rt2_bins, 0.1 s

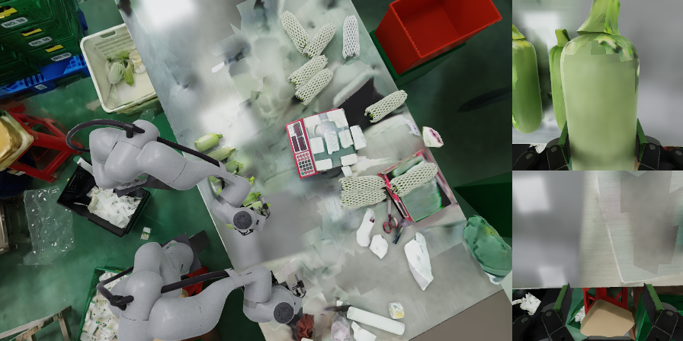R 390 -553 216, -1 -1 -100, -4 -100 1, 87. L 408 -220 145, 2 0 -100, 2 -100 0, 68. Camera 473 -169 1567, 5 8 -100, 89 -45 1

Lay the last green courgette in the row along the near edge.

0 128 128 128 129 127 129 0 128 127 125 128 128 128 174
